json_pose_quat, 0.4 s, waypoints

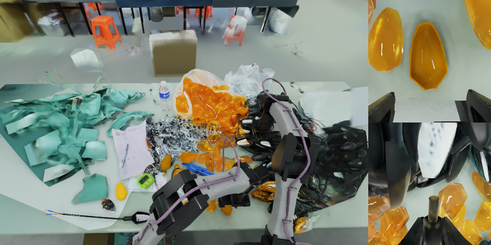R 440 -299 135, -1 -2 -100, -99 -16 1, 14. L 167 -117 81, 0 1 -100, 2 -100 -1, 63. Camera -62 75 827, 67 -2 -74, -2 -100 0
{"right": {"position": [0.440, -0.299, 0.135], "rotation": [0.011, 0.762, -0.648, 0.004], "gripper": 0.014}, "left": {"position": [0.167, -0.117, 0.081], "rotation": [0.006, -1.000, -0.011, -0.001], "gripper": 0.063}}

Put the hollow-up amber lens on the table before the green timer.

{"right": {"position": [0.440, -0.299, 0.134], "gripper": 0.007}, "left": {"position": [0.159, -0.114, 0.021], "rotation": [0.005, -1.000, -0.020, 0.002]}}
